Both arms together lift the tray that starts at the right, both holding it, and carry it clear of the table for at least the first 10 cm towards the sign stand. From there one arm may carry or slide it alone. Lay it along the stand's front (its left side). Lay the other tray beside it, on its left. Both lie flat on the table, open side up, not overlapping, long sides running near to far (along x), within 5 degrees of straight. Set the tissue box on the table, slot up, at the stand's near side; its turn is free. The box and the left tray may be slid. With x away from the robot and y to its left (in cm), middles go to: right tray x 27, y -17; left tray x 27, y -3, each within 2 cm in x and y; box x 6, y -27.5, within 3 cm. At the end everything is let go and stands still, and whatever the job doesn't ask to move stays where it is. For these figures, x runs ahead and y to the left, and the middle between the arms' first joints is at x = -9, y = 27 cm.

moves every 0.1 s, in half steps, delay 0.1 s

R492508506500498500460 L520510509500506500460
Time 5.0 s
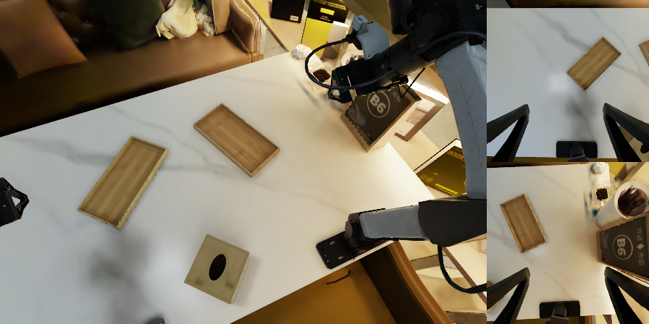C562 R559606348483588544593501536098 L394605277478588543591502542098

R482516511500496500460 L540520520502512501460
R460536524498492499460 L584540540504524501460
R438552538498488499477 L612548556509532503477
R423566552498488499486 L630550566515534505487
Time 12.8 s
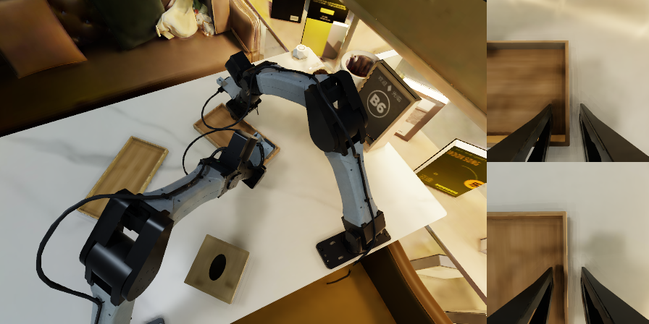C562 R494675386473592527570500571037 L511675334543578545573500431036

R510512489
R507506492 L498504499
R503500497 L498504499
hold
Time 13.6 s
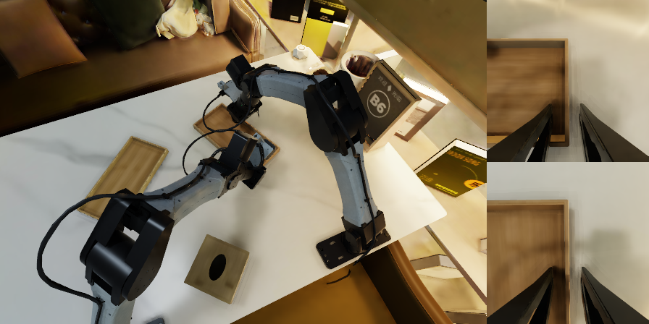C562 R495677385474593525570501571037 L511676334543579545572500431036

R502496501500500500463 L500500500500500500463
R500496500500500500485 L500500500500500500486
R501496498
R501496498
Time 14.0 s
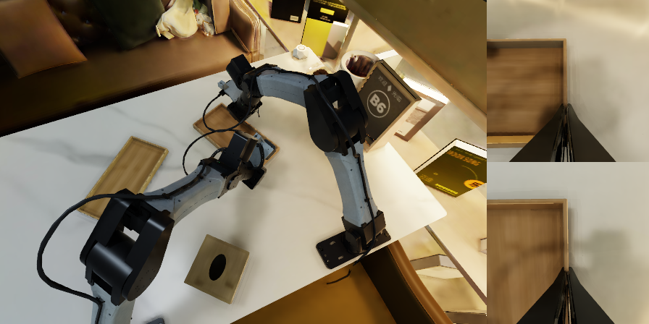C562 R495677385474593525570501571005 L511676334543579545572500431005

R501496498
R503496499
R503496499
R503496499
R501496498
R501488498 L500490500
R501480498 L500482500
R503456499 L500460500
R501434498 L500438500
R500410500 L500414500
R499392497 L499396497
R498408493 L496414494
R501430492 L495434490
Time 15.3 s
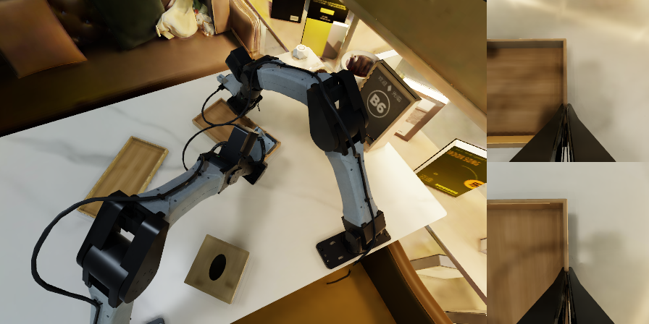C562 R495670386474593525569500572005 L512668336543578546573500432005

R502448488 L496452488
R501450490 L497454490
R501450492 L497456490
R501450492 L497456490
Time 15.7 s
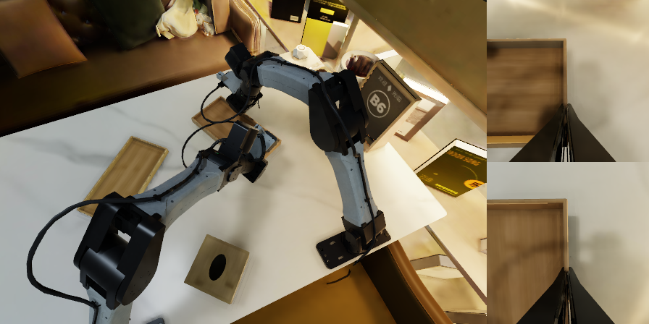C562 R495670386475594525569500572005 L512668335543578545573499431005

R501448492 L497456490
R499450491 L496456492
R499448491 L497456490
R500448494 L496458492
R499448496 L498460495
R499448497 L497460497
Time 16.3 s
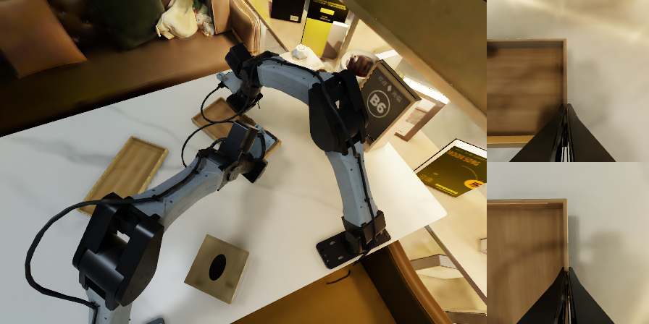C562 R495670385474594523570501572005 L511667335543579544573499431005

R499448497 L497460497
R499448497 L497460497
R499448497 L497460497
R499448497 L497460497
R499446497 L497460497
R498446499506502502496 L498462499
R499446502508502503496 L499464502
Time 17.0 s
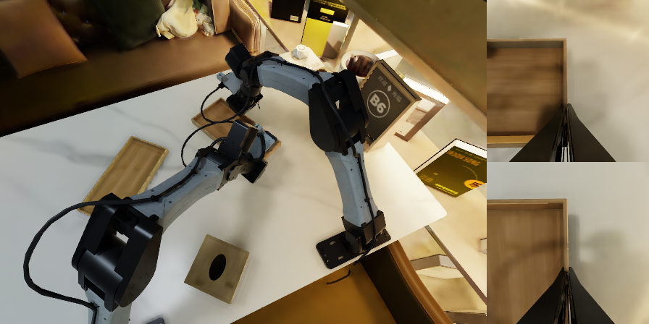C562 R495670385474594522570502571005 L511667334543580543572498431005

R499446504508502503496 L499464504506500502496
R499446504508502501496 L499464504506500502496
R501446503508502501496 L499464504506500502496
R501446504508502501496 L499466504506500500496
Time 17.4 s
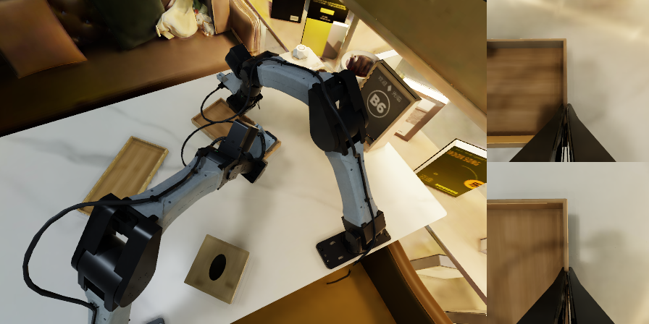C562 R495670385474594522570503571005 L511667334543580542572498431005

R501446504508502501496 L499466504508500501496
R501446504508502501496 L501466504508500501496
R518446504508506501496 L510466501508504501496
R537446502508510501496 L522466499506508500496
R566448500508516501496 L539466492506514500496
R588448497508520501496 L554466491508520501496
